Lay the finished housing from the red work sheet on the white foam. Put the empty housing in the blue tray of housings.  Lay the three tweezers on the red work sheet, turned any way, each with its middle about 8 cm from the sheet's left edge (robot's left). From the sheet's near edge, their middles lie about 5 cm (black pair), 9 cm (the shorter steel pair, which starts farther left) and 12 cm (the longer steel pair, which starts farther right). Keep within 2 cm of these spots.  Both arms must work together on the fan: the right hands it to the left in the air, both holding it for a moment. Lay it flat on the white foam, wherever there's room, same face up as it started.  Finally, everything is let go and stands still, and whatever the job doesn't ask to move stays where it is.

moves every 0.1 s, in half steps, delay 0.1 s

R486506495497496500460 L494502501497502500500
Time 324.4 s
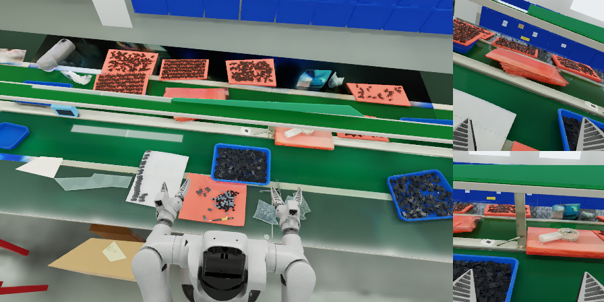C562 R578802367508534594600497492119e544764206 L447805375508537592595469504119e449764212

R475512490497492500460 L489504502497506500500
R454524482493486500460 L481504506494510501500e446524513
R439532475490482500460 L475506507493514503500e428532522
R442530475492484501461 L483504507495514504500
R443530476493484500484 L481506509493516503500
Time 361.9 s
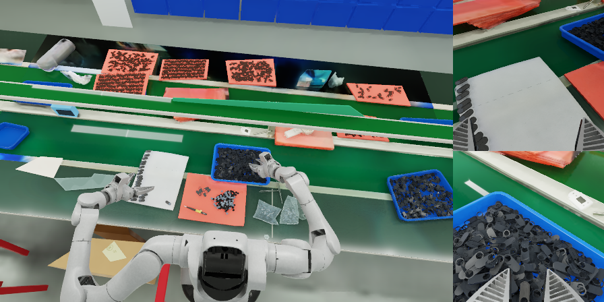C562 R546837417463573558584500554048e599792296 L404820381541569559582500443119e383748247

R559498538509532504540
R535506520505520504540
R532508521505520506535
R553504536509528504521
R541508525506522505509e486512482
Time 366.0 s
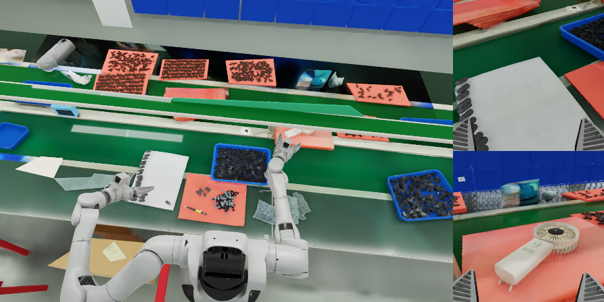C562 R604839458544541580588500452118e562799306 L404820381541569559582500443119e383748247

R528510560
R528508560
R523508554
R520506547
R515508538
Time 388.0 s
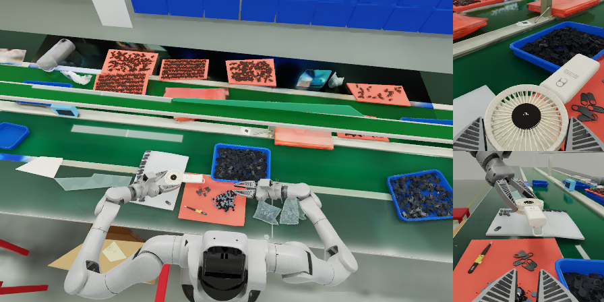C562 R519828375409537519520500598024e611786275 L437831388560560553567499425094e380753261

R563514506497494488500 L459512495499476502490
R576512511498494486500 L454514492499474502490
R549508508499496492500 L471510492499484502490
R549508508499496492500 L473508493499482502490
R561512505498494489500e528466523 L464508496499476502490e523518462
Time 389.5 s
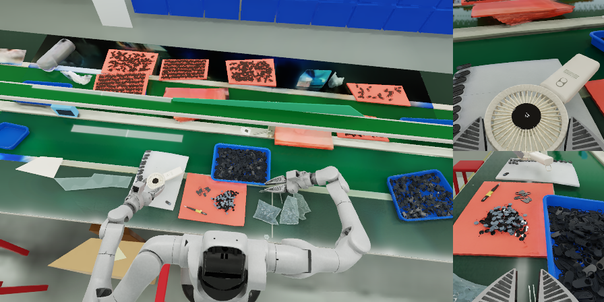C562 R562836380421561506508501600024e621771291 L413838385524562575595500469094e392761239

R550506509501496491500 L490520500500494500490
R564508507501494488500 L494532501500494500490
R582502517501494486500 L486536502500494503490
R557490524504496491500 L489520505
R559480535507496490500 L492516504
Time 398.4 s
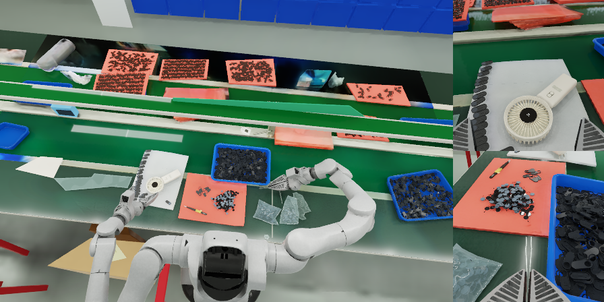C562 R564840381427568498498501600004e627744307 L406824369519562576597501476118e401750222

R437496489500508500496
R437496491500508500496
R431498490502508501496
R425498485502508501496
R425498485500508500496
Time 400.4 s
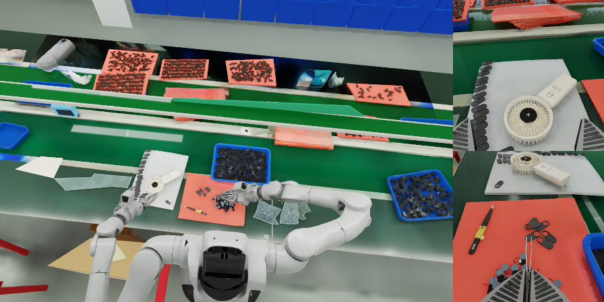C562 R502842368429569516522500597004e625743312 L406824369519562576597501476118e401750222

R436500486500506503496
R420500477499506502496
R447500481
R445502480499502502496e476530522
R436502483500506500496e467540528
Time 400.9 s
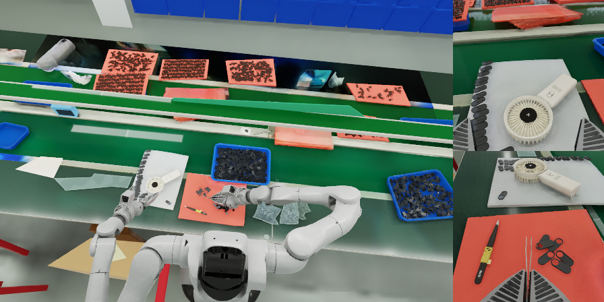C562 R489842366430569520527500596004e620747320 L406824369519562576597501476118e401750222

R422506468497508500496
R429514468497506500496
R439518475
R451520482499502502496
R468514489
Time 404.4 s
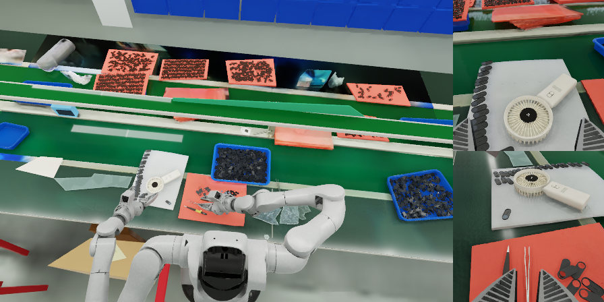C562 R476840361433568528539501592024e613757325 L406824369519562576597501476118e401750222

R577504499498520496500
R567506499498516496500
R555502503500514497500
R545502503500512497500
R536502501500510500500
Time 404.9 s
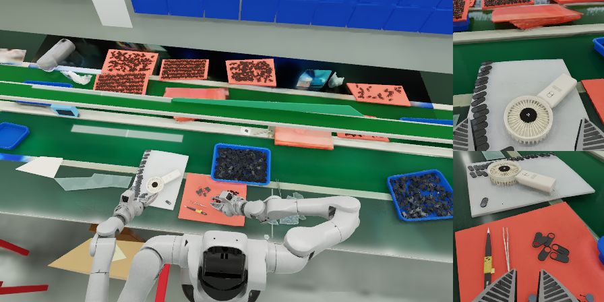C562 R491839361439570537552500585025e622755312 L406824369519562576597501476118e401750222

R530502499500508500500
R523502499498506499500
R519502501
R517502500501504498500
R517502500
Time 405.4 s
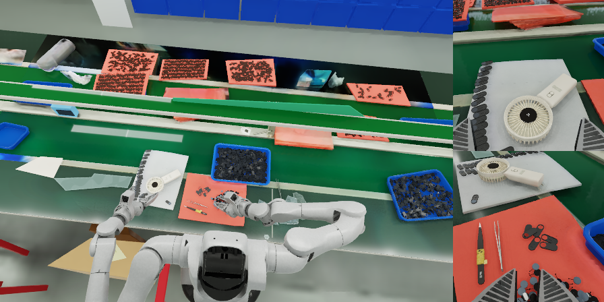C562 R497839361441570540557501582025e625754307 L406824369519562576597501476118e401750222

R514502501500504500500
R514502501
R511502498498504499500
R507502497
R502502497
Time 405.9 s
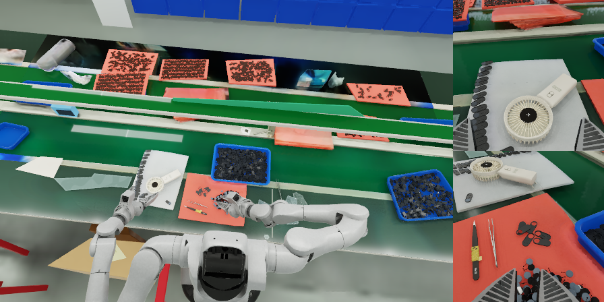C562 R500839362443570542559500580025e626753304 L406824369519562576597501476118e401750222

R502502497
R502504497
R502504497
R502502497
hold
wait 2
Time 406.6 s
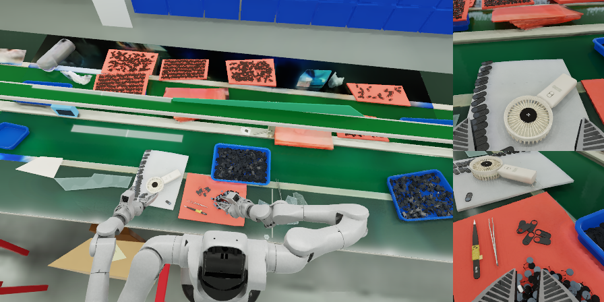C562 R500839361443571542560500580025e626754304 L406824369519562576597501476118e401750222

hold
Re500522480
Re497546460
R502514484e493558448
R504516481e490562446
R506522475494498498500e485564442
R511528468492498497500e481566437
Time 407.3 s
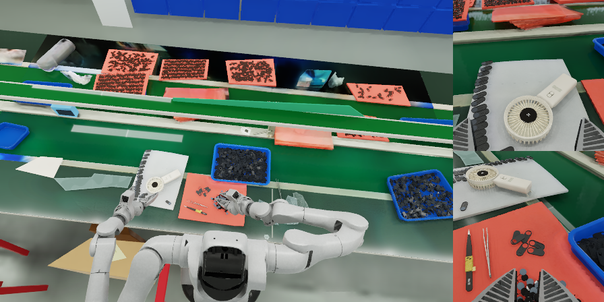C562 R499836365442569544560499580025e624763298 L406824369519562576597501476118e401750222

R510524473494498495500e473574431
R512514484e463584424
R511506495e452596416
R514506498e442608403
R518508498e428618391
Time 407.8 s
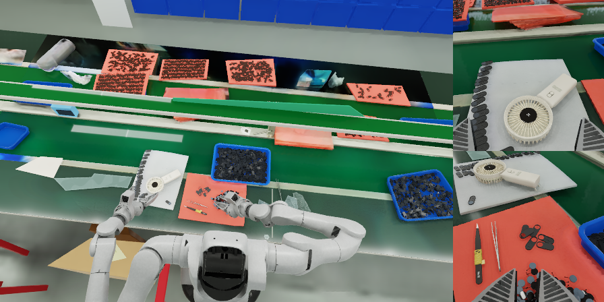C562 R497838361442570541558500582025e622769293 L406824369519562576597501476118e401750222

R524510500e416628380
R530510502497506498500e403634368
R538514505495508496500e389640356
R547516507495512496500e386636354
R555518510494514495500e394624359
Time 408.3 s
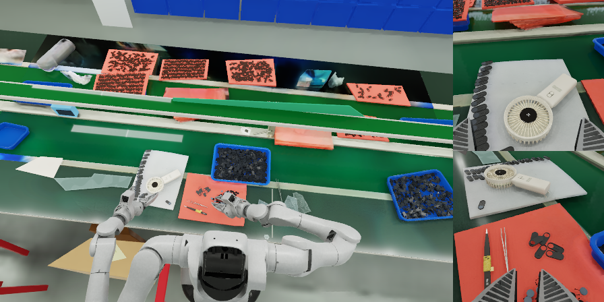C562 R493837360439568540554499584025e618776291 L406824369519562576597501476118e401750222

R563522511492516494500e404610364
R572526513492520494500e412598370
R578528515490520493500e421584377
R583532515490522493500e432572386
R585534515489522492500e440560395
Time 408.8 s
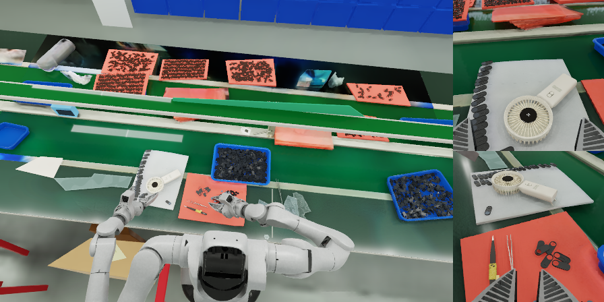C562 R489835359437567539551498586025e612784286 L406824369519562576597501476118e401750222

R587534513489522492500e450548405
R585536509489520492500
R581534507489520492500
R568532505491516491500e473524438
R557524507495512494500e473524446
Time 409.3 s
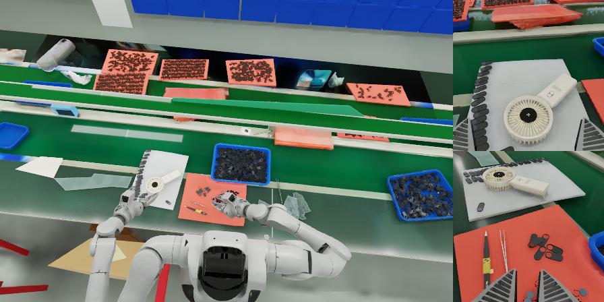C562 R493836361439568541555499583025e608788280 L406824369519562576597501476118e401750222

R550522496492510497500
R556524501492510494500
R559520511495512494500
R561520512495512494500
R547516510496510495500
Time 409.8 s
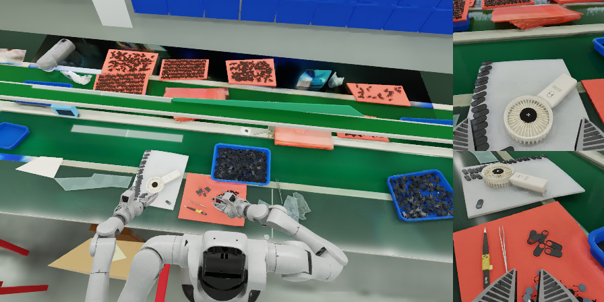C562 R495838360440569540556500583025e605791276 L406824369519562576597501476118e401750222

R538510513498508496500
R527500517501506498500
R516498512
R509498509
R505498506
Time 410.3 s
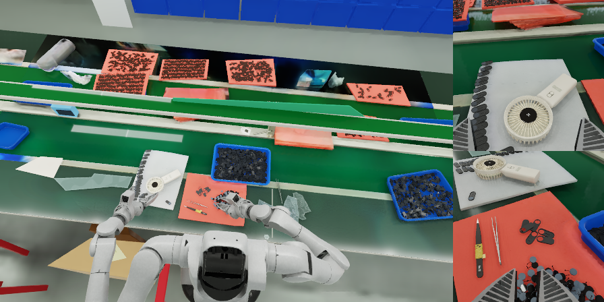C562 R499839360442571541558501581025e605790273 L406824369519562576597501476118e401750222

R504498505
R502498504
hold
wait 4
R516500502498506499500
R532500501498510499500
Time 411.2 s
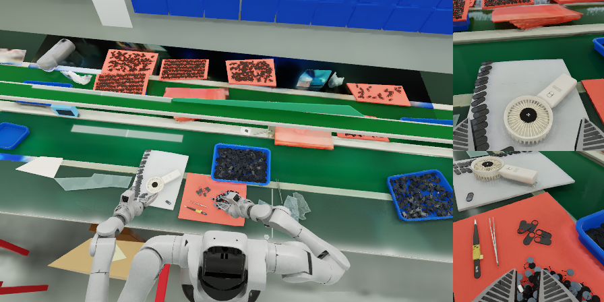C562 R501839361443570542560500580025e606790272 L406824369519562576597501476118e401750222

R550504492498514499500
R564506487498518499500e538460448
R559508483496516499500e537458453
R561510485496516499500
R567508489498520499500
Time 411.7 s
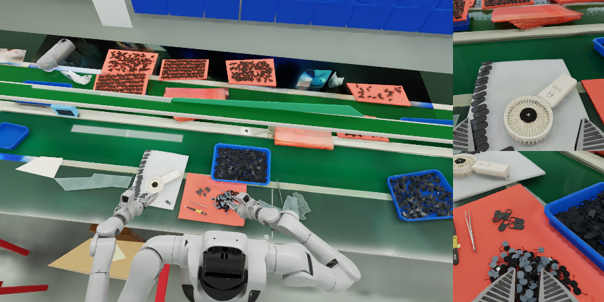C562 R515838363450571550570500571025e611784263 L406824369519562576597501476118e401750222

R567510482496520499500
R538512478494512501500
R538510481494512501500
R557504492497518500500
R568506488497522500500
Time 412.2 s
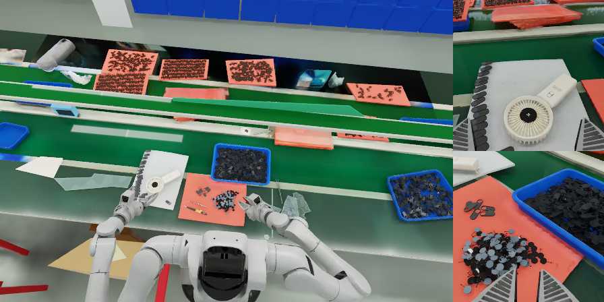C562 R530839363459572556580499560025e614777251 L406824369519562576597501476118e401750222

R539510484496512502500
R539508487497512500500
R559504493497518500500
R572506493497522500500
R541508490497514500500
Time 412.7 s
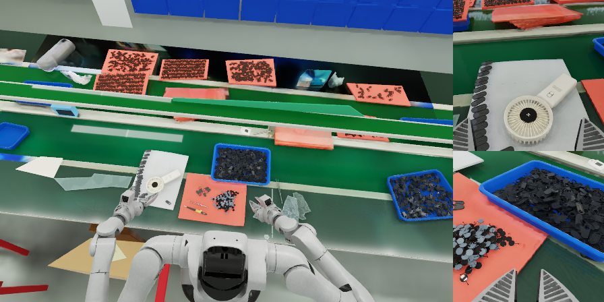C562 R545839362467572561588499548025e612773240 L406824369519562576597501476118e401750222

R541508490497514500500
R562504496497518500500
R575504495497522500500
R541506490496514502500
R540506492498514503500
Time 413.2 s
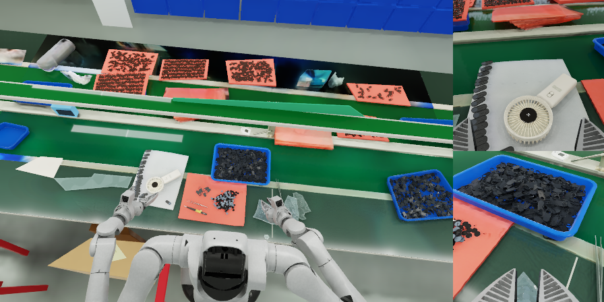C562 R559839361476573564594499535025e608771232 L406824369519562576597501476118e401750222

R562504496497520500500
R574506494497522500500
R546508494497514500500e492492484
R537508493497512500500
R541502498499512502500
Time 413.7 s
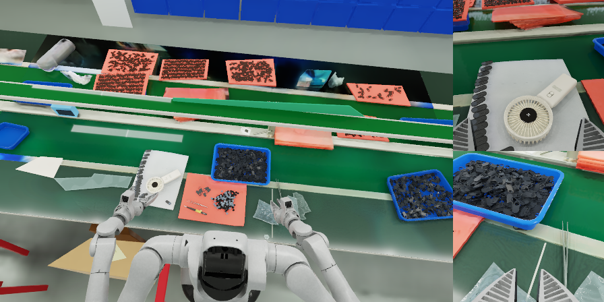C562 R572840361485574566597500523025e605770227 L406824369519562576597501476118e401750222

R542504496499514502500
R531504495499512502500
R527502497497510500500
R522504496497506500500
R518504498500504500500
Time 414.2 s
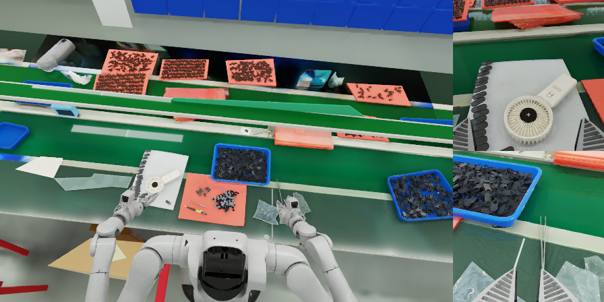C562 R581840361491574567599500514025e603770225 L406824369519562576597501476118e401750222

R514502498500504500500
R514502498
R514502498499504502500
R511504495499506502500
R508502496
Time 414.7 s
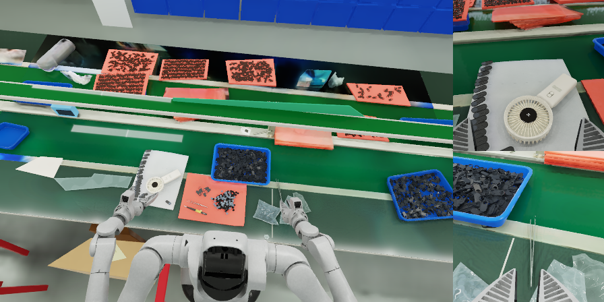C562 R585840361493574567599500511025e603770224 L406824369519562576597501476118e401750222

R505502496
R502502497
R498504496
R498502496
R497502498
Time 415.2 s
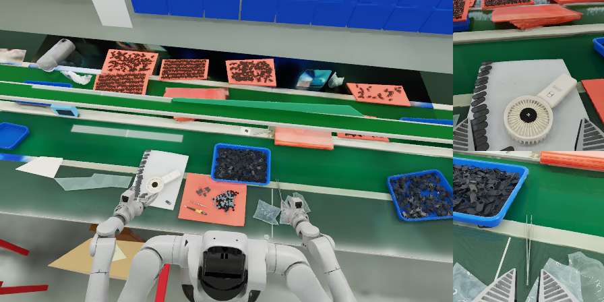C562 R586840361494574567600500510025e602770224 L406824369519562576597501476118e401750222

hold
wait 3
R499506509
R499510519
R497520542
R497528559
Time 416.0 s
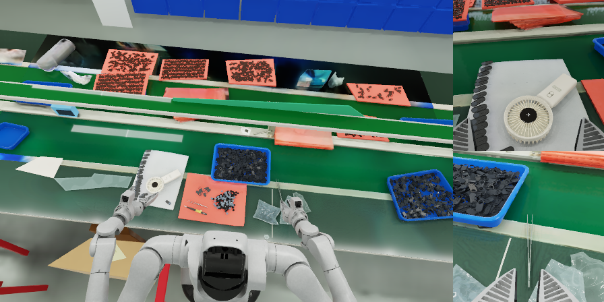C562 R585842363493574567600501509025e603772227 L406824369519562576597501476118e401750222

R499526573
R501524577
R502514556
R504512545
R501524540
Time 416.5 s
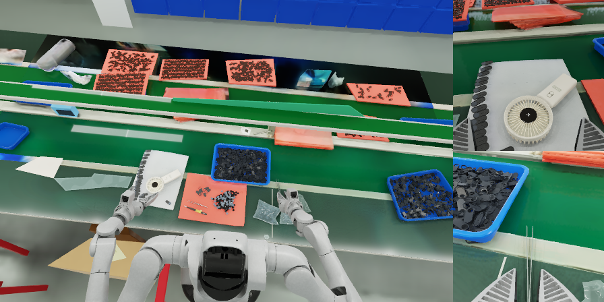C562 R583849376493574566600501509025e605780241 L406824369519562576597501476118e401750222

R505522534
R508514523
R503510510
R501506506
R501502506500498500475
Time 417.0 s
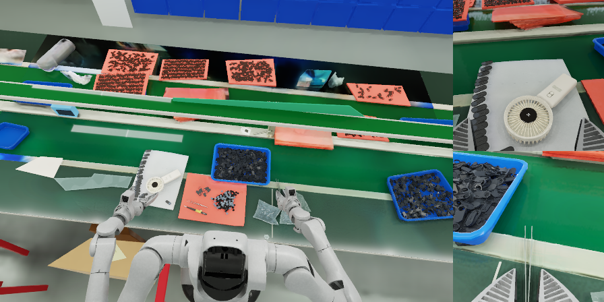C562 R584855380493575566600501509025e605783245 L406824369519562576597501476118e401750222

R501500506500498500475
R500500503500498500491
R497500500500498500495
R499500502500500500495
R500500500500500500495
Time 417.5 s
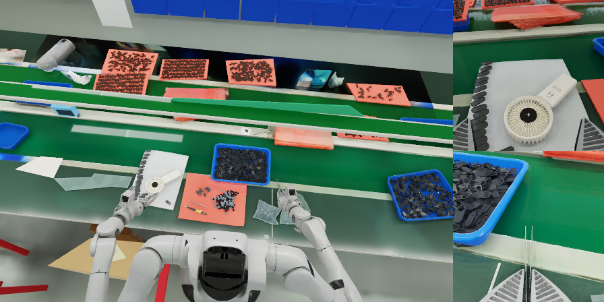C562 R584855381493574566600501510005e606783245 L406824369519562576597501476118e401750222

R500486500
R500472500
R502444501
R500428500
R500436503
R500454503
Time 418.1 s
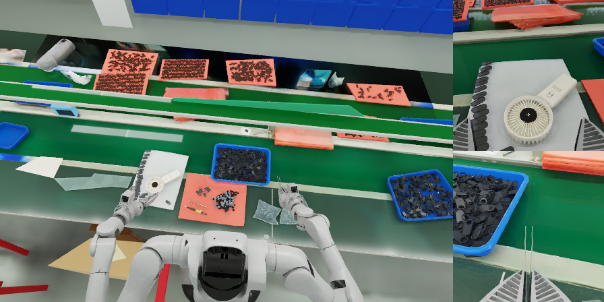C562 R584844380493575566600501510005e607782247 L406824369519562576597501476118e401750222

R500474503
R500488503
R503494502
R503496502
R502496501
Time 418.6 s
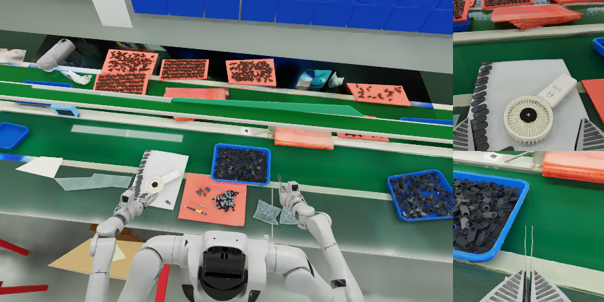C562 R584840380493575566599501510005e607783248 L406824369519562576597501476118e401750222

hold
hold
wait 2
R487498498501496498495
R471498496501492498495
R445498495500484500495
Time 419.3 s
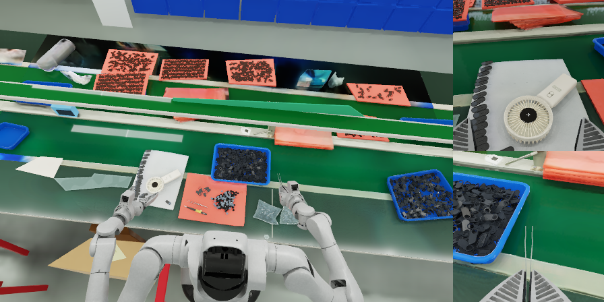C562 R582839381492574567599500511005e608783249 L406824369519562576597501476118e401750222

R426494493499480502495
R432490495500480500495
R430490494500480500495e522486521
R426490493500478500495e524486525
R421486497502478501495
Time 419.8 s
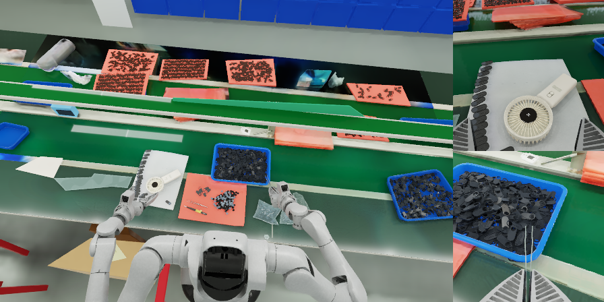C562 R567838378482575564596500527005e611781252 L406824369519562576597501476118e401750222

R448490500502486501495
R447492499500484500495
R433494494500480500495
R423490494502478501495
R452492498503486500495
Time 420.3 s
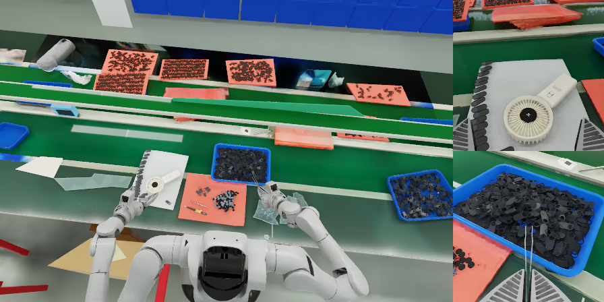C562 R551837377472575560591501541005e614780259 L406824369519562576597501476118e401750222

R454494502501486498495e517490535
R436500496500480500495e516492546
R429494503503478500495
R457492508503488500495
R455492507503488500495
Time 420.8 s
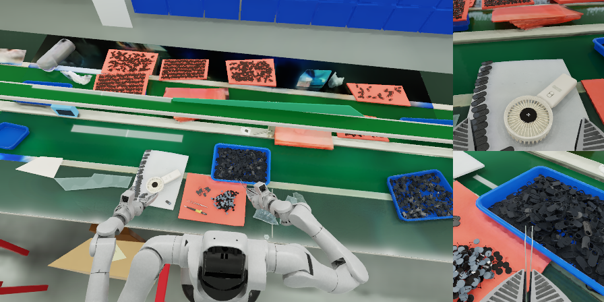C562 R537837375464575556584501554005e615780267 L406824369519562576597501476118e401750222

R436498496500482500495e500504547
R427494499503478500495e498506558
R461490509504486498495
R458492507503486500495
R438500497500482500495
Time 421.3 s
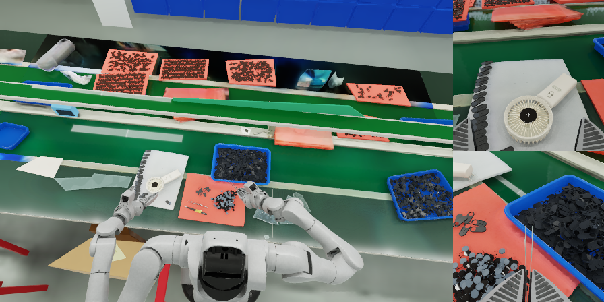C562 R523837374457575550576500565005e614782277 L406824369519562576597501476118e401750222

R426498500502480501495
R454492509503488500495e497498545
R454496506502488501495e499494546
R444498509503484500495
R428498504502480501495
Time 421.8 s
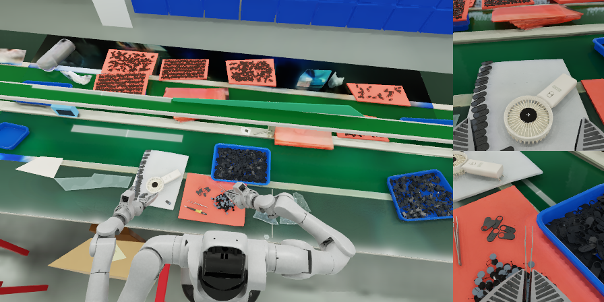C562 R509838372450575543566501575005e611785287 L406824369519562576597501476118e401750222

R453496503502486501495
R453498503502486501495e491494543
R438510497500482500495e484496553
R426502506504480501495
R453494510504488501495
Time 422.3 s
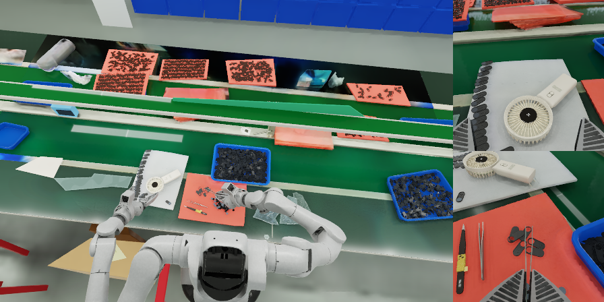C562 R494840370444575535554501584005e605786298 L406824369519562576597501476118e401750222

R452500502502488501495
R439512495500482500495e477494552
R425510495500478500495e471490563
R453494513503488502495
R459504510503490502495
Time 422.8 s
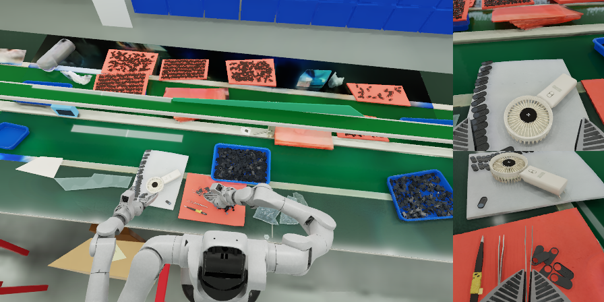C562 R480842369440575527542501591005e599787309 L406824369519562576597501476118e401750222

R457522498500488500495
R454520499500488500495
R468510504502492501495
R482514502e499492514
R489520502e504492508
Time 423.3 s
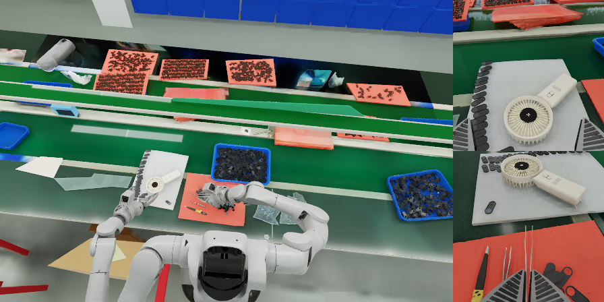C562 R471846369438575523534500594005e594787313 L406824369519562576597501476118e401750222

R495520506
R498518506500498500495
R496516502
R496512502
R496508499
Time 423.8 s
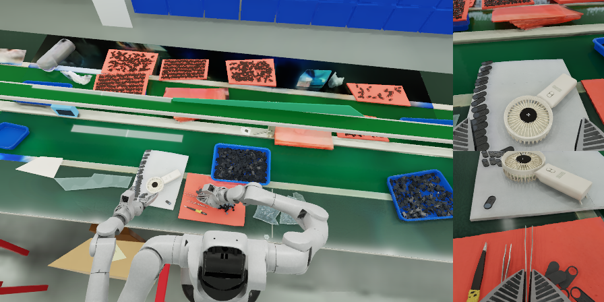C562 R471850369437575522533500594005e595786314 L406824369519562576597501476118e401750222

R496508499
R497512498
R497514498
R498510496499500502514
R498506496499500502513
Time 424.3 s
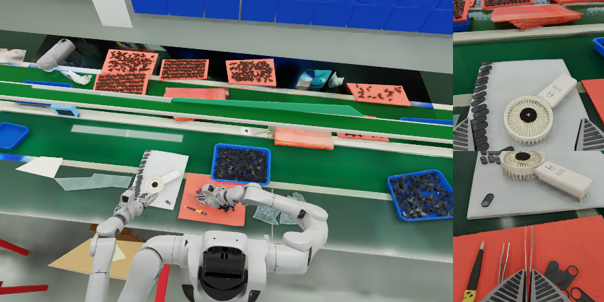C562 R470852370437575522533500594005e595786314 L406824369519562576597501476119e401750222

R499506494500500500512
R501506496
R501506496
R500504497
hold
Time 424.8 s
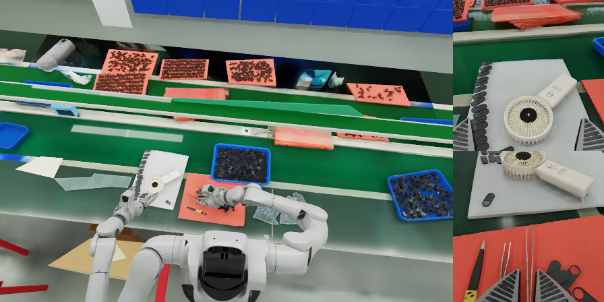C562 R470853369437574522533500594016e595786314 L406824369519562576597501476119e401750222

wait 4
R502490501
R500482500
R503460500
R506442502
R521434498500498500540
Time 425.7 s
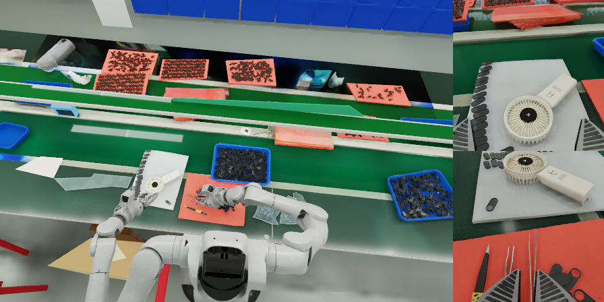C562 R470848368437574522534501594016e595786314 L406824369519562576597501476119e401750222

R537436493500498500540
R563442484501500498527
R580448479501500498508
R572466478e568452480
R550478482e551458488
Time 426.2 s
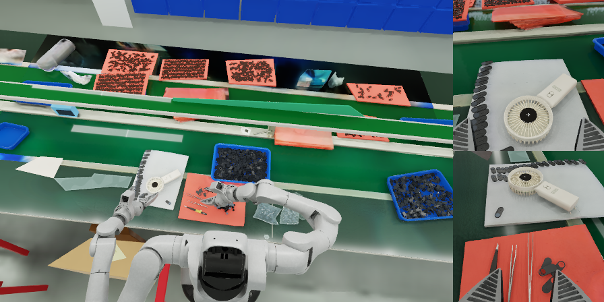C562 R481834365436574522533500594058e604779313 L406824369519562576597501476119e401750222

R535480493
R527482497
R520482497
R514484495
R511486495
